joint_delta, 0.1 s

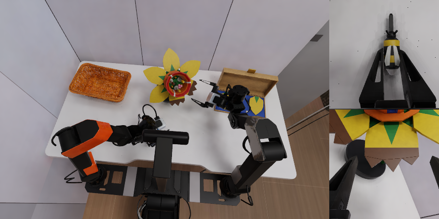R joints 11 100 -44 -48 50 -47, 377 -126 180, 47 87 -12, 73 -31 61, 88. L joints -57 98 -37 -14 2 2, 206 32 17, 35 -53 -77, -83 -56 0, 18. Camera -106 -4 889, 46 2 -89, 8 -100 1

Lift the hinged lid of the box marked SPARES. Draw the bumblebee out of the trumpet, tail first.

R501504502497501497501 L502502501499499500486
